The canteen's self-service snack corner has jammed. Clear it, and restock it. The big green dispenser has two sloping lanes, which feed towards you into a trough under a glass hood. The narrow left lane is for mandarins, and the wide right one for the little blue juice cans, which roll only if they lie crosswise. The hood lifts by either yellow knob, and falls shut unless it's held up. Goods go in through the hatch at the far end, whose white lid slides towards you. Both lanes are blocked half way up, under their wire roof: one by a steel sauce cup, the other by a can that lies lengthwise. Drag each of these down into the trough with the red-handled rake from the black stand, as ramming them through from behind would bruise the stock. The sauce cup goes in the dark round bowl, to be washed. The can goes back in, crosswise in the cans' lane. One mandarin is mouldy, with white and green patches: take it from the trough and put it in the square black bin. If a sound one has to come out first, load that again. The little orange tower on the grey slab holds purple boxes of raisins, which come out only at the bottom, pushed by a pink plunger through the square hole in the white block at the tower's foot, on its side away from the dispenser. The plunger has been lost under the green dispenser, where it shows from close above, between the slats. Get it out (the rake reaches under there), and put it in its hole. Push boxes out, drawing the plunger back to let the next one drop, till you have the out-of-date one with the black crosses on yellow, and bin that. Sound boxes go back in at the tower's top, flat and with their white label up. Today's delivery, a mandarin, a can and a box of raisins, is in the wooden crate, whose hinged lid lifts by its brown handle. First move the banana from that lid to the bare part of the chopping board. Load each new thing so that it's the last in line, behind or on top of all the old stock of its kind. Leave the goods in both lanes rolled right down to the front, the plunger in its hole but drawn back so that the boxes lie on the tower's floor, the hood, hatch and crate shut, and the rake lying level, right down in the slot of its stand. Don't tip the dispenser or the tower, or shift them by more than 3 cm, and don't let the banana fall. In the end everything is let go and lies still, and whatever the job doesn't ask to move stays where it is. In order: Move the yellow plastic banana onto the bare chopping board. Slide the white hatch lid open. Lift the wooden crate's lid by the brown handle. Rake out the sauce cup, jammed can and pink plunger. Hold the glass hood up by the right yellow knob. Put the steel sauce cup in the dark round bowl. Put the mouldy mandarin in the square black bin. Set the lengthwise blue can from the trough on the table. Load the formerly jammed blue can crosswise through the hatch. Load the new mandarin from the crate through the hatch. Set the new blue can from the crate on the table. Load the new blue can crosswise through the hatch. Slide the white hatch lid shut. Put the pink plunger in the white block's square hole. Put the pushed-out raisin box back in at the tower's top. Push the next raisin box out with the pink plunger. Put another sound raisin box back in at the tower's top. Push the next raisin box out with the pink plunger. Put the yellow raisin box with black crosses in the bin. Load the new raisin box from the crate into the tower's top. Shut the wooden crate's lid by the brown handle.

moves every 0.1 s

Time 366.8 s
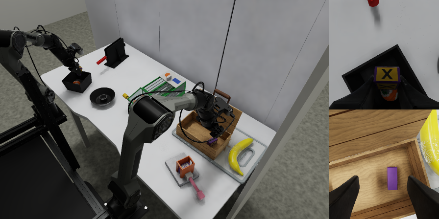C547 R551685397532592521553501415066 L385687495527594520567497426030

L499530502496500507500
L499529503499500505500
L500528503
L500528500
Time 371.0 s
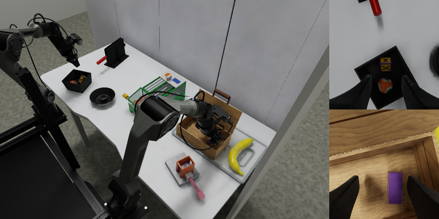C547 R552696398533592522556500417066 L385673496522596518567499426043

R496505501
R494503503
R492500505
R491498508
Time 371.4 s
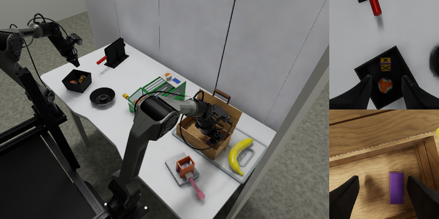C547 R551696398533592522555500417066 L385673496522596518567499426043

R490498509
R490497510
R490499510
R491500510
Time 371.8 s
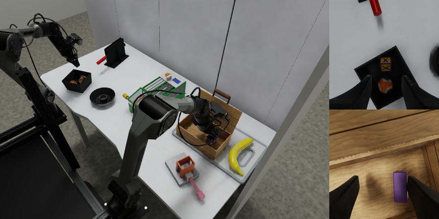C547 R549695402533592522556500417066 L385673496522596518567499426043

R493501506
R495502502
R497501498
R499498495
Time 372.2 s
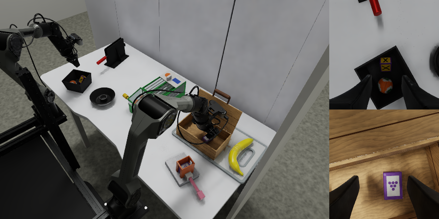C547 R549695403533592522556500417066 L385673496522596518567499426043

R502494491
R505489487
R505487488
R504487490
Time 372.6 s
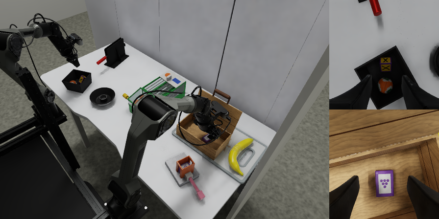C547 R550693399533592521556499417066 L385673496522596518567499426043

R501491495
R499494497
R498496499
R498497500
